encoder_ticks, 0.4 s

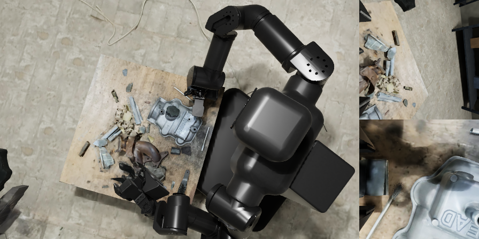R joints -74 -23 131 -109 -38 51 13, 279 -116 9, 1 0 -100, 92 39 1, 79. L joints 27 14 28 -153 -3 74 -44, 356 341 273, 78 -19 -59, -25 -97 -2, 105. Camera 224 165 1472, 5 -9 -100, -86 -52 0
1206,1781,3538,811,1613,2625,2200,79,2350,2213,2366,309,2016,2889,1545,105

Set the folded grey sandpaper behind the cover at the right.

1200,1781,3539,806,1613,2627,2206,18,2350,2213,2366,309,2016,2889,1545,105
